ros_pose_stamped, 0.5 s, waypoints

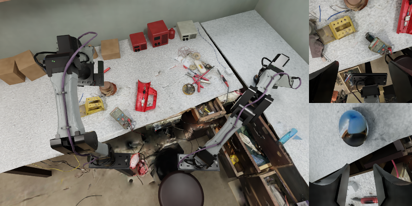R 450 -614 96, 33 -53 -78, -84 22 -50, 42. L 277 272 299, 47 0 -88, 0 -100 0, 87. Camera -132 -20 913, 46 2 -89, 2 -100 -1
right_pose: {position: {x: 0.4503, y: -0.6144, z: 0.0964}, orientation: {x: 0.532, y: -0.780, z: 0.329, w: 0.012}}
right_gripper: {position: 0.0423}
left_pose: {position: {x: 0.2766, y: 0.2720, z: 0.2995}, orientation: {x: -0.970, y: 0.002, z: -0.245, w: 0.001}}
left_gripper: {position: 0.0870}

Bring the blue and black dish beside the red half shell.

right_pose: {position: {x: 0.4640, y: -0.6499, z: 0.0544}, orientation: {x: 0.481, y: -0.807, z: 0.341, w: 0.015}}
right_gripper: {position: 0.0381}
